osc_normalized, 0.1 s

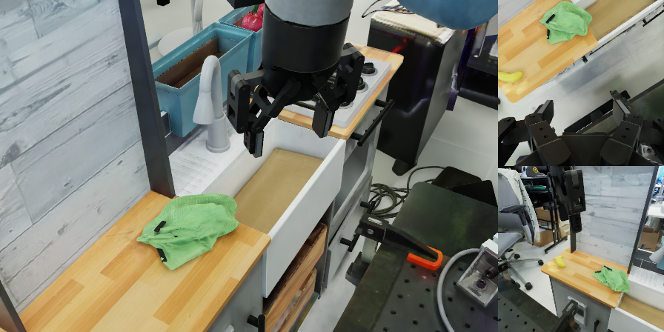R 452 -49 318, 10 -6 -99, -52 -85 0, 72. Camera 240 358 658, 41 -64 -64, -84 -54 0

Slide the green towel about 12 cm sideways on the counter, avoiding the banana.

[0.090, -0.034, -0.141, -0.007, -0.012, 0.032, -0.53]
